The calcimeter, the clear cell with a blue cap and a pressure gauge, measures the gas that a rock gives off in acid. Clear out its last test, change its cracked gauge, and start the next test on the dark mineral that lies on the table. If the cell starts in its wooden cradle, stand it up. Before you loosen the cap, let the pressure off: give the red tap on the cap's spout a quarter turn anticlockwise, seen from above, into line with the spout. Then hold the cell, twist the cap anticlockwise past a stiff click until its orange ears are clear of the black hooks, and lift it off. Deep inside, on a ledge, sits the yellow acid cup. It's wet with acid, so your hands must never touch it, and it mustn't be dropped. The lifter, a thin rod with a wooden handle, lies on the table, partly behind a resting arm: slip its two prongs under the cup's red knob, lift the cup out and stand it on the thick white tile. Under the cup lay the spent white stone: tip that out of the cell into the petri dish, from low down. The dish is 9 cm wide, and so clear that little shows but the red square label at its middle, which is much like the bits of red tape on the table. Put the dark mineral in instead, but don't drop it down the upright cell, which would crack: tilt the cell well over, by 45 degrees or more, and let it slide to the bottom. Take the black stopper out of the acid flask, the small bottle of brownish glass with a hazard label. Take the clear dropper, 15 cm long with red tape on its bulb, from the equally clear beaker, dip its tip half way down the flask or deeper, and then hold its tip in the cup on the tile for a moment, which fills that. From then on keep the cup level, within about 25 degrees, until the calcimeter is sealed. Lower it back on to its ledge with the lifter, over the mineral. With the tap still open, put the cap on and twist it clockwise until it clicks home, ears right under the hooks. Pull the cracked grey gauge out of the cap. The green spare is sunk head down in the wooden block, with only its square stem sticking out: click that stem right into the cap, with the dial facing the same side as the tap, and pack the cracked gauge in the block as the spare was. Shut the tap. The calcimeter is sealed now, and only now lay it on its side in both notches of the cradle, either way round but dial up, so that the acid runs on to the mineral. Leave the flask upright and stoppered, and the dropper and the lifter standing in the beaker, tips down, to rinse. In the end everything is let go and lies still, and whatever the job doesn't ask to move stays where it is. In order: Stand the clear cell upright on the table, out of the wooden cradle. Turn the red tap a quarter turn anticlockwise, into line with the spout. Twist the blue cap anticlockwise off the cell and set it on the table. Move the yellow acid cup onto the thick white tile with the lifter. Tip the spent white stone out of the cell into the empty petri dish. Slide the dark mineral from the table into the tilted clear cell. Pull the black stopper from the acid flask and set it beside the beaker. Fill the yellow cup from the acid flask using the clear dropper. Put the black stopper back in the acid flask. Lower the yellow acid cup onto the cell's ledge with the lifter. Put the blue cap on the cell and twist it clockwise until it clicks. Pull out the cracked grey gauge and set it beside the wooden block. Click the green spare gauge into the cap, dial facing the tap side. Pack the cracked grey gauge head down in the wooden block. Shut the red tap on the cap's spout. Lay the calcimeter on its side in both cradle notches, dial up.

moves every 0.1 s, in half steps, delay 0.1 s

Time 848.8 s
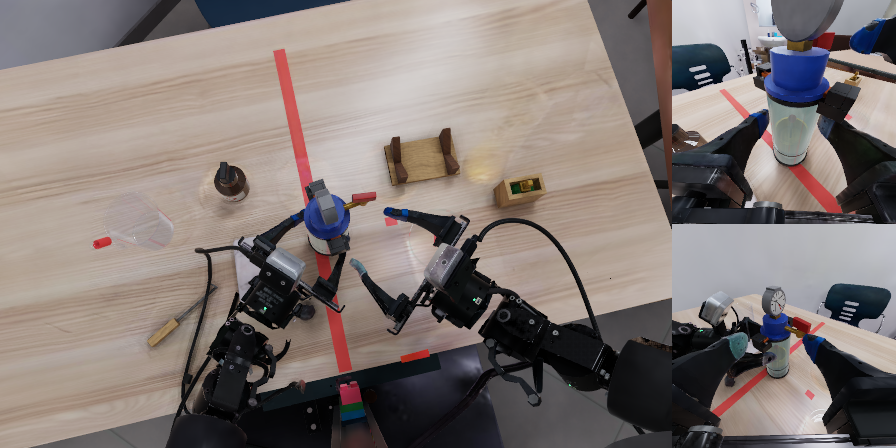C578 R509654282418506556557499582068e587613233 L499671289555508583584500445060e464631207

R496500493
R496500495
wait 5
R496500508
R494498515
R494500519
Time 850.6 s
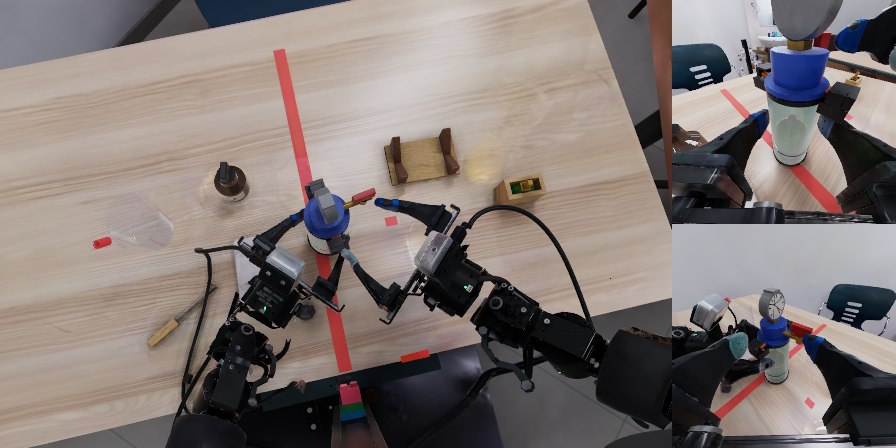C578 R506654285417507555555499583068e585615235 L499672289554508584584500446060e464631207

R501500510
R501500510
R501500508
R503500508
R503500508
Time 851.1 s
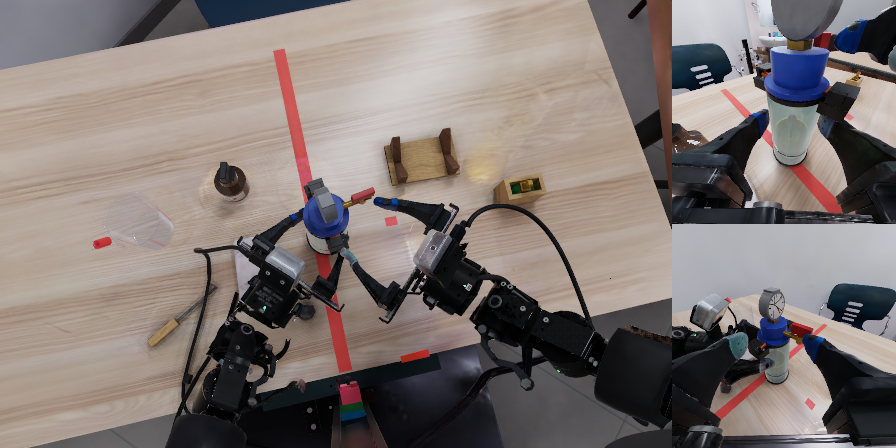C578 R506654285417507555555500584068e584615235 L499672289554508584584500446060e464631207

R502500506
R504498505
R503498503
hold
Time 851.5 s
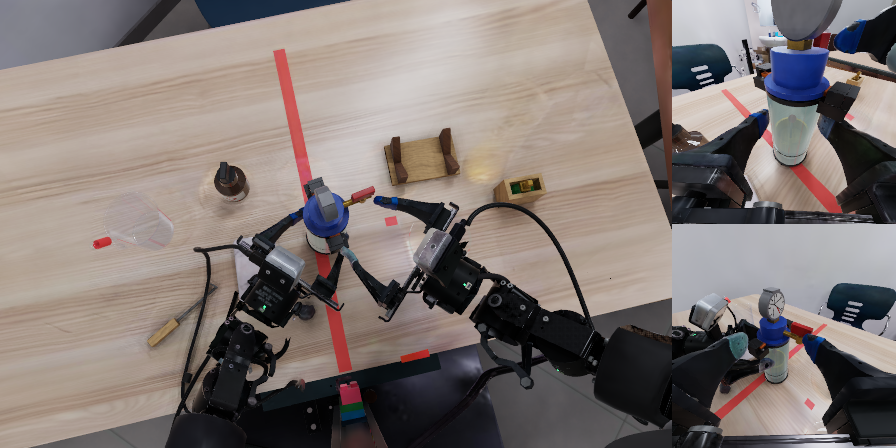C578 R506654285417507555555500583068e584615235 L498671290554508584584501446060e464631207

hold
L500498500499500498525
L500498500499500498525
L500500500499500498522
R494506487 L496500501500498500505
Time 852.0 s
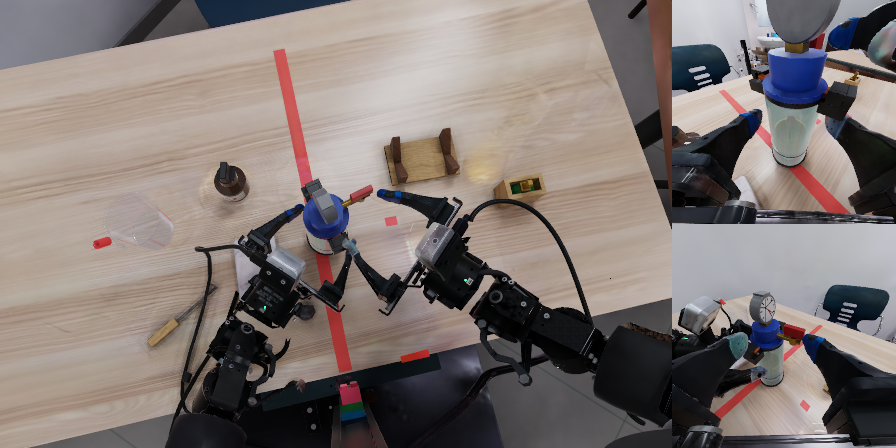C578 R507653287418506557557499582068e584615235 L499671289555508583583500445082e464631207

R496506489
R497502491
R497502492
R503502484
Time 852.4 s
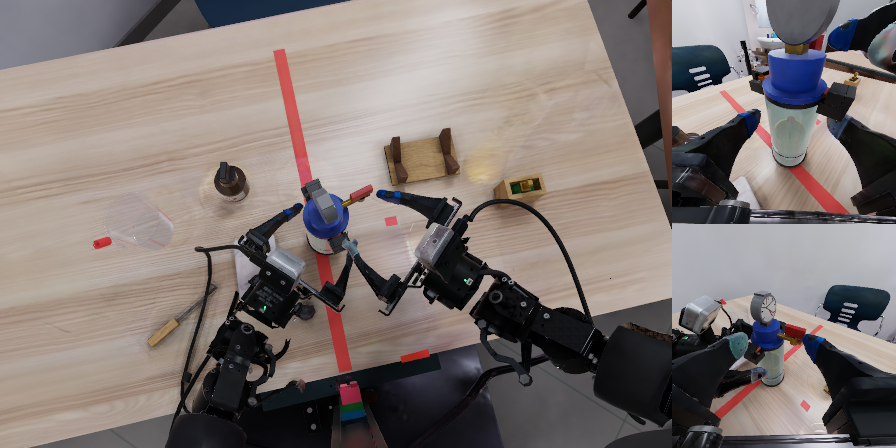C578 R507653287418506557557499582068e584615235 L499671289555507583583500445084e464631207

R510502473
R511502475
R510502486
R506500492 L478496465499502503500
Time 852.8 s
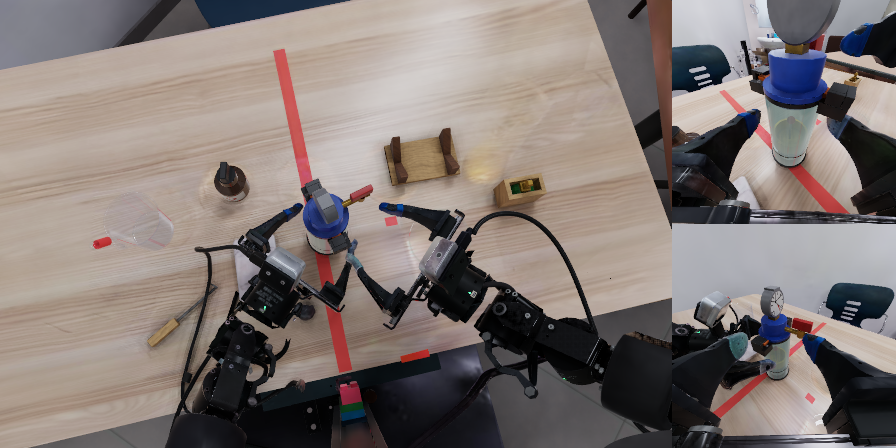C578 R508654283417507556556500583068e586614234 L499671289555507583584500445084e463630206

R508502491 L456492430495504504500
R506504492 L456492430480516517500
R508504491 L473482456473526526500
R503522495500502500507 L487462485476532529495
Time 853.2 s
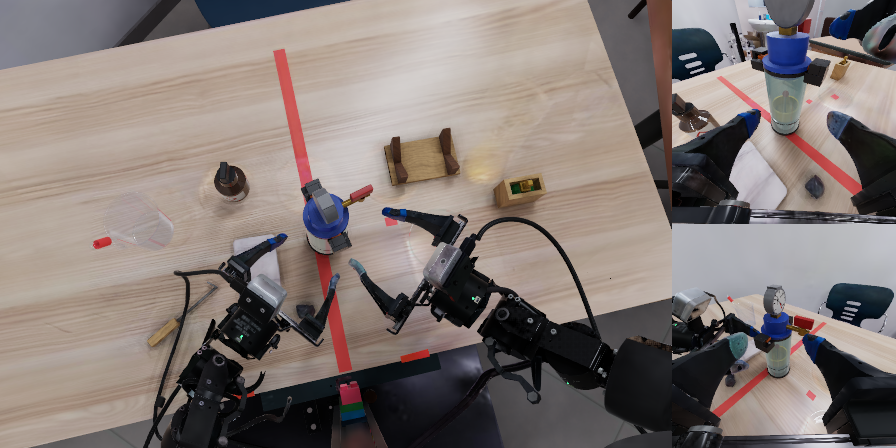C578 R509654281417506556556500583068e586614233 L493672277560521577579500439084e456628197

R500540500500500500507 L491464492473532532495
R489574510499500498516 L491460505472530537493e438472529
R480596521501500497513 L489452516477528539495e437472551
R489568516501502497507 L490442533482528546492
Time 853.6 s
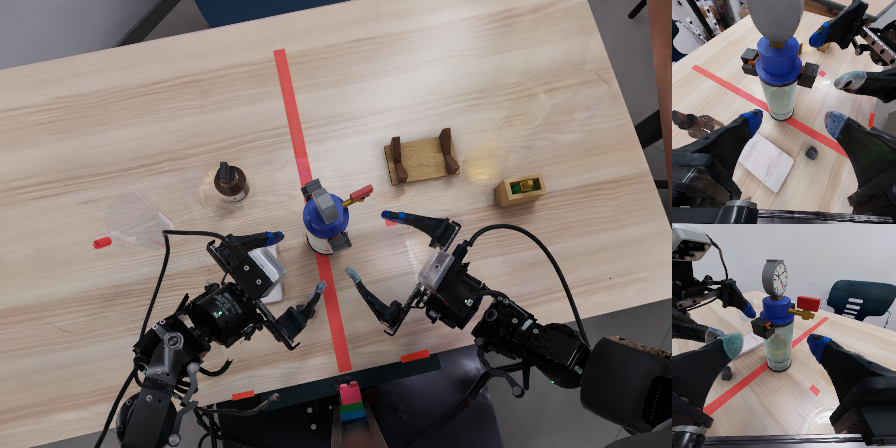C578 R508664282417505555555500583083e581618233 L490666276565552556565500424078e446623198

R501530508 L497438541482526546494
R506504504 L509432547483526544494
R503500503 L521438544480528540500e493468631
R501498504 L530446539477530537500e500452641
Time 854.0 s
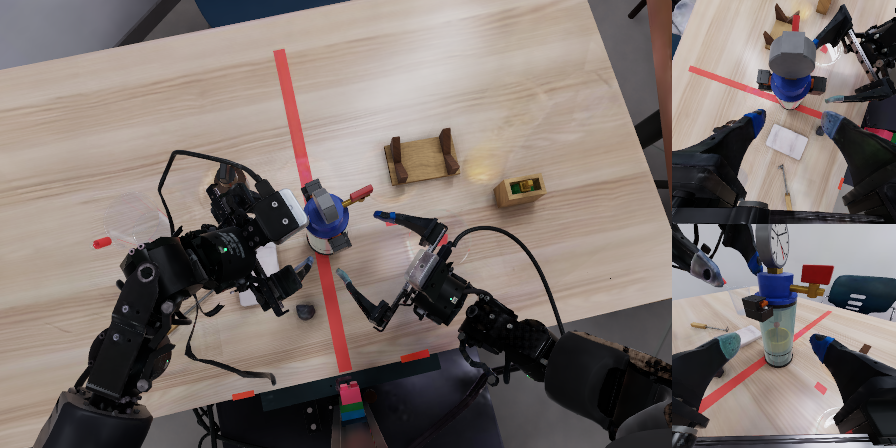C578 R506670283417506556556499583087e573622235 L490655282553578533549503413070e442620216

L521456537473528540500
L513474525485516524500
L504488518496504508500
L492506503
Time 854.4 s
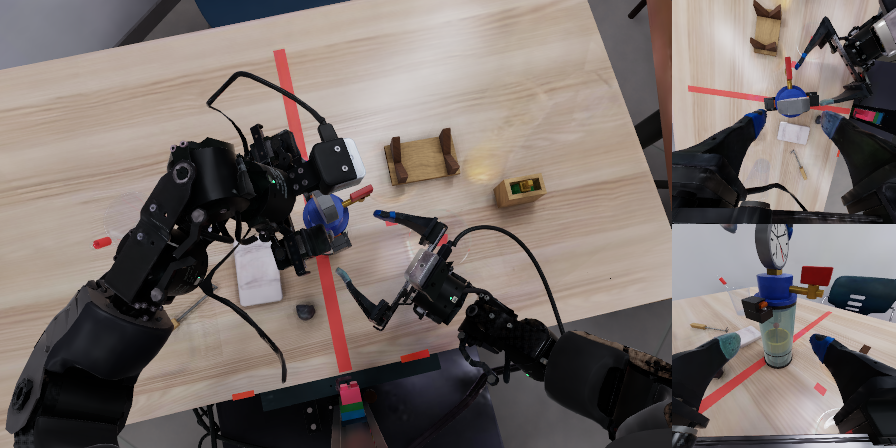C578 R506670283417506556556499583087e573622235 L495647287541590514533500406069e445613237

L494504502
hold
hold
hold
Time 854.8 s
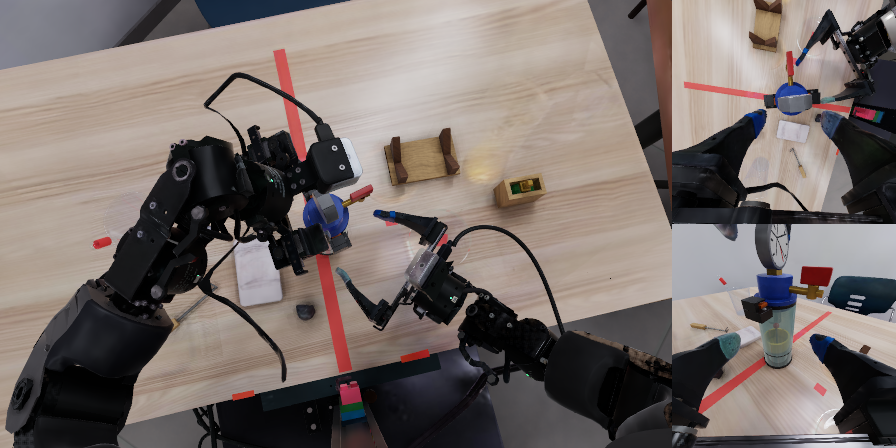C578 R506670283417506556556499583087e573622235 L494648287540591513534499406069e445613237

hold
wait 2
R486502509 L507520502501496502495
R472504516 L516538503501494502495
R475500513 L516532499
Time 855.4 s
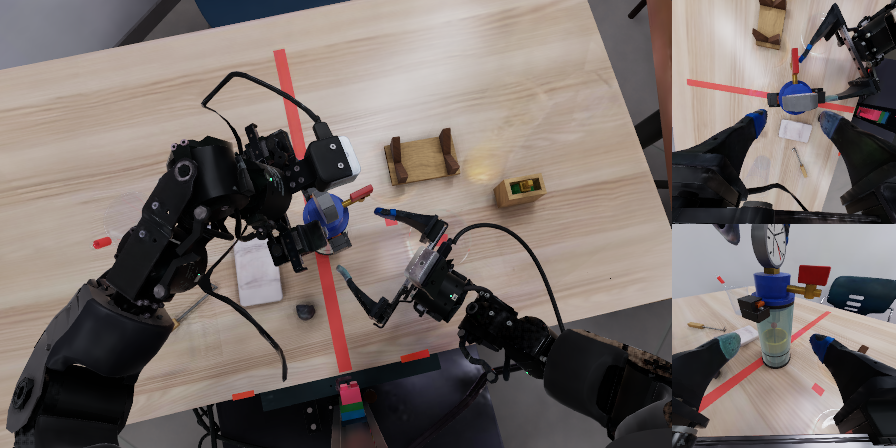C578 R505670284418506556556498583087e573623235 L494650288538591515536501407066e445613237

R477502508500498500494 L516528497498496501500e494490506
R480506509499498498494 L511528503501494502500e490486508
R479504513 L507530502
R481502506 L501522502501496502500
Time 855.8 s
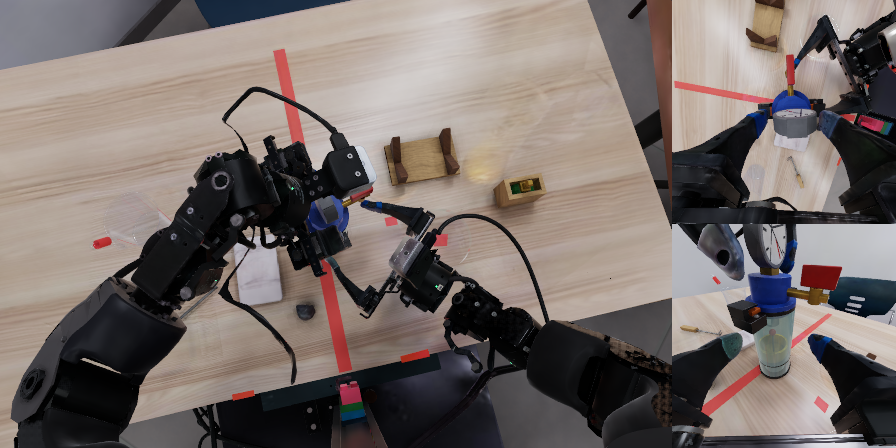C578 R501671287418506556556498583082e569624237 L498656288538591515538500407065e446613238

R485504505 L503512501
R485504505 L506504498e492488507
R483502506 L506502498e490486508
R485502505
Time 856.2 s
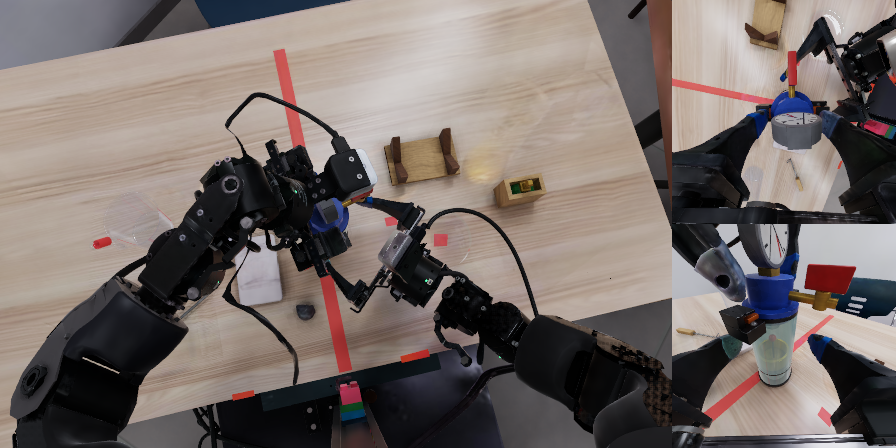C578 R498671289417506556556498583082e566625238 L499658288538591516539500408065e446612238

R485504505 L496500501
R486504503
R492502501499498498460 L498498501500500500460
R497502497499498498460 L498500501500500500460
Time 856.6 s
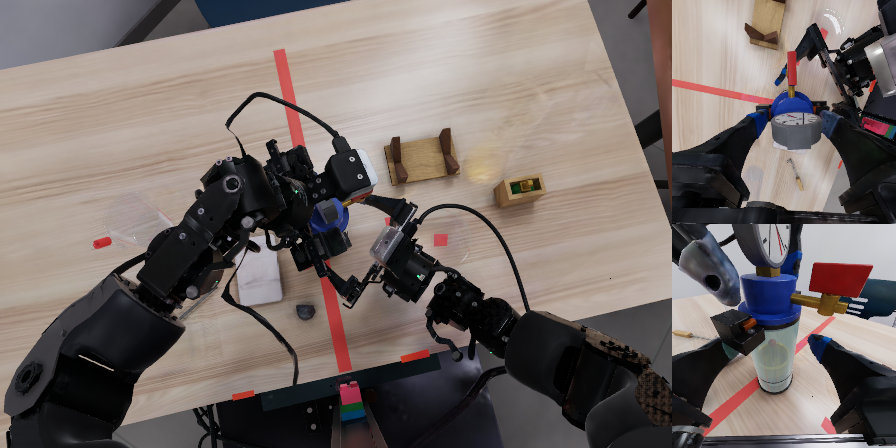C578 R496671290417506556556498583068e564625239 L498658288537592516539500408052e445612238

R497500497500498500460 L500500500500500500460
R497500499500500500460 L500500500500500500460
R498498501500500500460 L500500500500500500460
R498498501500500500460 L500500500500500500460
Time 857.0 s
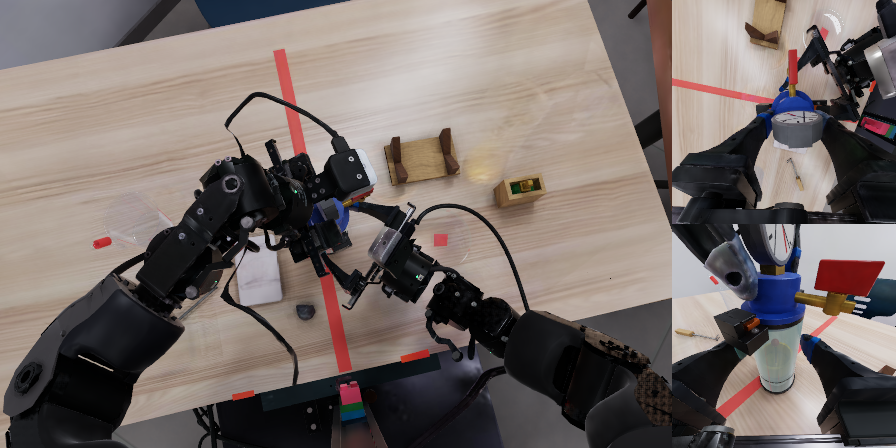C578 R496671290417506555555498583060e564625239 L498658288537592516539500408045e445612238

R498500501
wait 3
L500500500500484500490
L500500500500468500490
L500500500500462500490
L500500500502464499490
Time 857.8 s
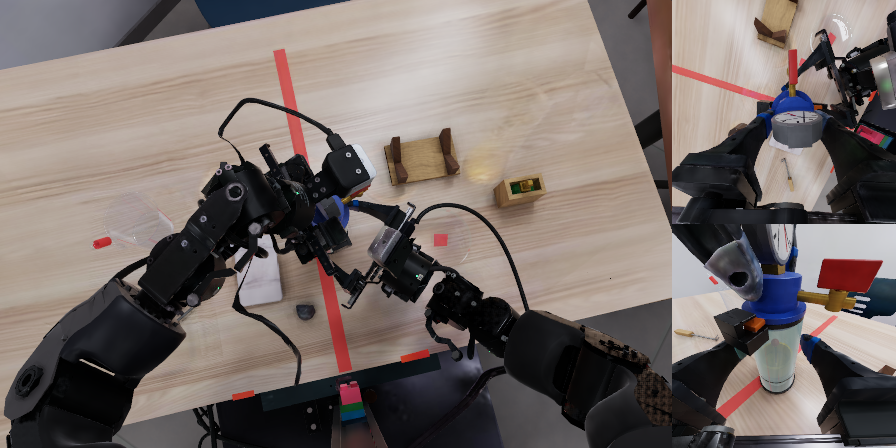C578 R496671290417507555555498583060e564625239 L498658289534591521552500414045e445612237

L499500498502464499490
L499500498500462500490
L499500498500462500490
L497500499501464502490
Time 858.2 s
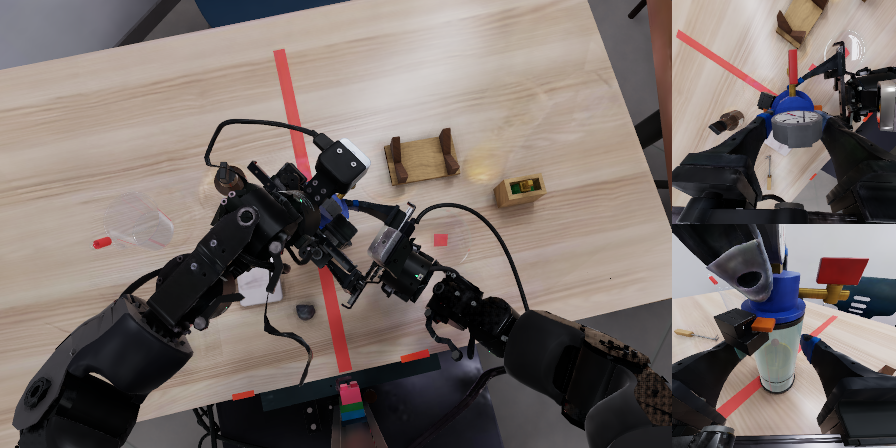C578 R496671290417507555555498583060e564625239 L498658289528591530573501431045e446615235

L499500498500464500490
L498500501500462500490
L498498501500474500490
L497496499500486500490
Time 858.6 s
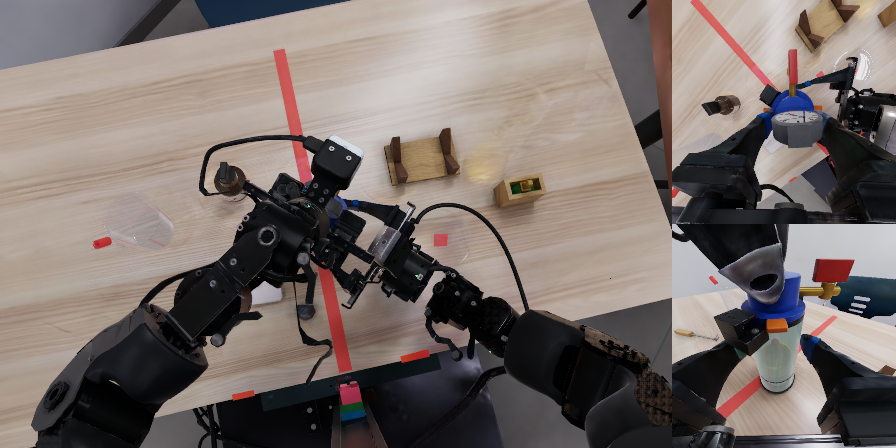C578 R496671290417507555555498583060e564625239 L498658289519591536587501451045e448617234

L500486500e491488511
L500476500e489482516
L499460503
L503450501
